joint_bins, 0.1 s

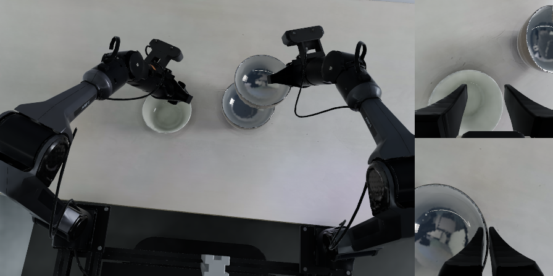R joints 14 99 -66 20 37 -19, 391 -174 144, 38 28 -88, 34 -93 -15, 6. L joints -22 100 -62 -29 39 25, 334 99 114, 19 -39 -90, -48 -84 26, 47. Camera -41 -6 938, 30 2 -95, 8 -100 0

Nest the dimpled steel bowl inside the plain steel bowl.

131 129 134 133 121 122 0 142 122 139 120 130 141 126
